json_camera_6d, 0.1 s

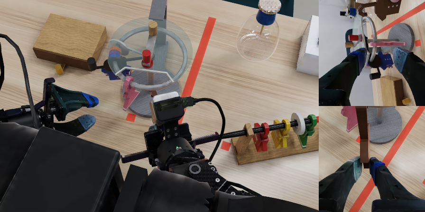R -1 40 732, -24 -34 91, 96 -22 17, 8. L -113 7 682, 81 -20 54, -23 75 62, 36. Camera 800, 0 -45 -89
{"right": {"position": [-0.001, 0.040, 0.732], "rotation": [-0.140, -0.913, -0.383, 0.960, -0.220, 0.173], "gripper": 0.008}, "left": {"position": [-0.113, 0.007, 0.682], "rotation": [0.530, 0.636, -0.561, -0.235, 0.746, 0.624], "gripper": 0.036}}

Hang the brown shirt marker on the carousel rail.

{"right": {"position": [-0.003, 0.038, 0.741], "rotation": [-0.079, -0.869, -0.488, 0.987, -0.138, 0.087], "gripper": 0.000}, "left": {"position": [-0.123, 0.012, 0.690], "rotation": [0.587, 0.494, -0.642, -0.118, 0.836, 0.535], "gripper": 0.038}}
